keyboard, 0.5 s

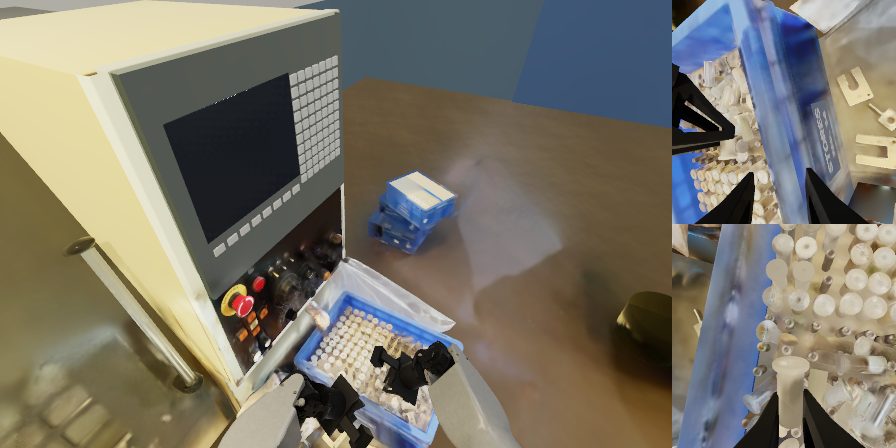R 109 874 377, -49 86 14, 36 6 93, 14. L 26 824 305, 54 82 18, -62 53 -58, 31. Base. Camera 1049, -2 65 76, 100 3 0

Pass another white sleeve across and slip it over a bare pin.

R> d7 r12 s10 i2 q12 j16 x6
